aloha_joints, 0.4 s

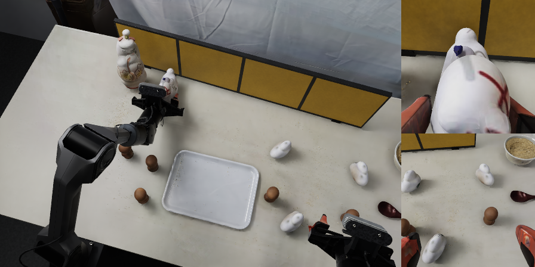R joints -7 35 -31 0 43 0, 203 -320 228, 74 -10 -66, -12 -99 2, 99. L joints -16 129 -62 -22 -34 10, 531 218 40, 89 2 -47, 2 -100 -1, 65. Camera -8 -48 985, 42 11 -90, 26 -97 0
[-0.280, 2.249, -1.082, -0.386, -0.594, 0.174, 0.65, -0.119, 0.607, -0.535, 0.001, 0.751, 0.001, 0.99]

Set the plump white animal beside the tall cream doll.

[-0.287, 2.238, -1.092, -0.390, -0.632, 0.179, 0.58, -0.119, 0.607, -0.535, 0.001, 0.751, 0.001, 1.00]
